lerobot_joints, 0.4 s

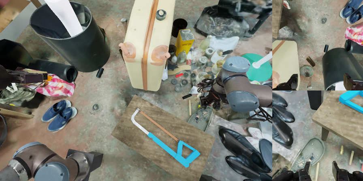R joints 92 -77 110 -107 -95 -9, 440 -276 396, -27 -9 -96, -21 98 -4, 46. L joints 72 -127 113 -102 -81 -16, 369 462 730, 48 0 -88, -1 100 0, 87. Camera 228 31 1129, 31 13 -94, 17 -98 -8
{"right_j1.pos": 91.8, "right_j2.pos": -77.3, "right_j3.pos": 110.5, "right_j4.pos": -106.8, "right_j5.pos": -94.7, "right_j6.pos": -8.7, "right_grip.pos": 52, "left_j1.pos": 71.8, "left_j2.pos": -127.5, "left_j3.pos": 112.7, "left_j4.pos": -102.3, "left_j5.pos": -81.1, "left_j6.pos": -16.4, "left_grip.pos": 100}

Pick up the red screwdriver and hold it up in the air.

{"right_j1.pos": 76.4, "right_j2.pos": -63.9, "right_j3.pos": 98.0, "right_j4.pos": -109.4, "right_j5.pos": -91.0, "right_j6.pos": 3.9, "right_grip.pos": 53, "left_j1.pos": 71.8, "left_j2.pos": -127.5, "left_j3.pos": 112.7, "left_j4.pos": -102.3, "left_j5.pos": -81.1, "left_j6.pos": -16.4, "left_grip.pos": 100}
